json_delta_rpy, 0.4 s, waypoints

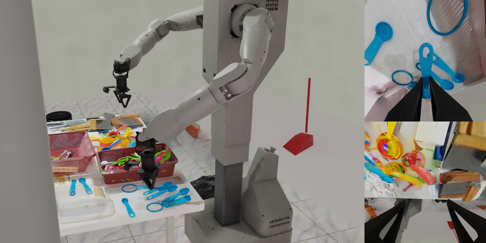R 518 -318 191, 0 0 -100, 0 -100 0, 89. L 591 406 52, -8 1 -100, -63 -78 5, 14. Base. Head 9 54. Camera 1038 1841 884, -35 -87 -34, -93 38 0

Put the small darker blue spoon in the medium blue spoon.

{"right": {"position": {"x": -0.1, "y": 0.1, "z": -0.1}, "rotation": {"roll": 0.0, "pitch": 0.0, "yaw": -0.1}, "grip": 1.00}, "left": {"position": {"x": -9.3, "y": -13.2, "z": 0.0}, "rotation": {"roll": -0.1, "pitch": -1.0, "yaw": 11.3}, "grip": 0.00}, "base": {"forward": -0.1, "left": 0.0, "turn_left": 0.0}}
